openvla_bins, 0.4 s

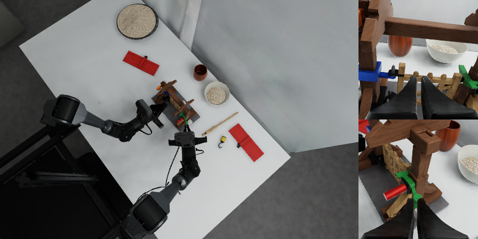R 33 39 1031, -4 -73 68, 100 -9 -4, 4. L -73 -62 1064, 77 -52 37, 62 71 -32, 4. Camera 1132, 0 -26 -97

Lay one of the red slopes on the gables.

167 148 122 119 163 167 52 132 136 93 82 158 129 39
